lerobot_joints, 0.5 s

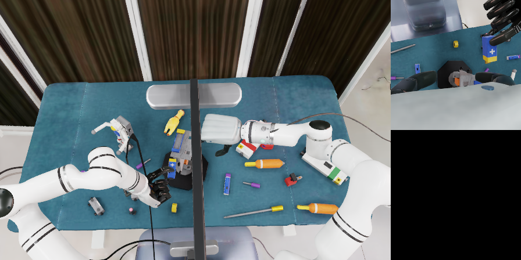R joints 75 -32 8 -93 -128 54 55, 360 -55 395, -24 33 -91, 26 93 26, 53, tips -12 91 130, -26 133 150, -24 69 86, -40 74 74, -55 78 62. L joints -61 -53 -73 -111 -113 75 -6, 328 56 319, 62 -74 -26, -19 19 -96, 27, tips -13 95 120, 3 121 150, 10 72 83, 28 75 80, 45 79 71. Camera -43 0 1238, 49 -2 -87, -6 -100 -1
{"right_j1.pos": 74.9, "right_j2.pos": -32.3, "right_j3.pos": 7.9, "right_j4.pos": -92.9, "right_j5.pos": -127.6, "right_j6.pos": 54.2, "right_j7.pos": 54.5, "right_grip.pos": 50, "right_thumb_x.pos": -11.8, "right_thumb_y.pos": 90.6, "right_thumb_z.pos": 129.6, "right_index_x.pos": -25.7, "right_index_y.pos": 132.9, "right_index_z.pos": 150.2, "right_middle_x.pos": -23.8, "right_middle_y.pos": 68.8, "right_middle_z.pos": 85.9, "right_ring_x.pos": -39.5, "right_ring_y.pos": 74.4, "right_ring_z.pos": 73.5, "right_little_x.pos": -55.4, "right_little_y.pos": 77.6, "right_little_z.pos": 62.1, "left_j1.pos": -61.2, "left_j2.pos": -52.5, "left_j3.pos": -72.9, "left_j4.pos": -111.2, "left_j5.pos": -113.1, "left_j6.pos": 75.0, "left_j7.pos": -6.0, "left_grip.pos": 26, "left_thumb_x.pos": -12.5, "left_thumb_y.pos": 95.0, "left_thumb_z.pos": 119.8, "left_index_x.pos": 2.9, "left_index_y.pos": 121.2, "left_index_z.pos": 150.0, "left_middle_x.pos": 10.2, "left_middle_y.pos": 72.4, "left_middle_z.pos": 83.3, "left_ring_x.pos": 28.4, "left_ring_y.pos": 75.3, "left_ring_z.pos": 79.8, "left_little_x.pos": 45.0, "left_little_y.pos": 79.3, "left_little_z.pos": 70.7}

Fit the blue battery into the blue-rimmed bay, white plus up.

{"right_j1.pos": 85.9, "right_j2.pos": -35.2, "right_j3.pos": 6.8, "right_j4.pos": -88.6, "right_j5.pos": -134.3, "right_j6.pos": 51.0, "right_j7.pos": 63.2, "right_grip.pos": 47, "right_thumb_x.pos": -11.8, "right_thumb_y.pos": 90.5, "right_thumb_z.pos": 129.6, "right_index_x.pos": -25.7, "right_index_y.pos": 133.0, "right_index_z.pos": 150.2, "right_middle_x.pos": -23.8, "right_middle_y.pos": 68.8, "right_middle_z.pos": 85.9, "right_ring_x.pos": -39.5, "right_ring_y.pos": 74.4, "right_ring_z.pos": 73.5, "right_little_x.pos": -55.4, "right_little_y.pos": 77.6, "right_little_z.pos": 62.1, "left_j1.pos": -70.5, "left_j2.pos": -55.2, "left_j3.pos": -72.9, "left_j4.pos": -103.7, "left_j5.pos": -119.1, "left_j6.pos": 79.5, "left_j7.pos": -8.2, "left_grip.pos": 0, "left_thumb_x.pos": -12.5, "left_thumb_y.pos": 94.9, "left_thumb_z.pos": 120.1, "left_index_x.pos": 2.9, "left_index_y.pos": 120.9, "left_index_z.pos": 149.9, "left_middle_x.pos": 10.2, "left_middle_y.pos": 72.4, "left_middle_z.pos": 83.3, "left_ring_x.pos": 28.4, "left_ring_y.pos": 75.3, "left_ring_z.pos": 79.8, "left_little_x.pos": 45.0, "left_little_y.pos": 79.3, "left_little_z.pos": 70.7}
